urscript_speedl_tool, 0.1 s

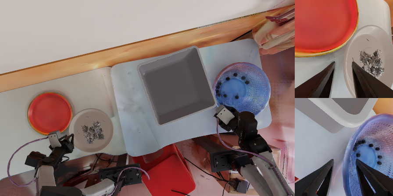R 424 969 -79, -21 84 50, 59 -30 75, 50. L -342 1076 -219, 20 81 55, 90 -37 22, 38. Camera 1109, 6 100 -2, 100 -6 0

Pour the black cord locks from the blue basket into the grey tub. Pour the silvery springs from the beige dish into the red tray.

speedl(in_tool([0.000, 0.005, -0.002, 0.00, 0.00, 0.00]), a=5) # right
rq_move(231) # right
speedl(in_tool([0.000, 0.000, 0.000, -0.03, -0.01, 0.01]), a=5) # left
rq_move(255) # left
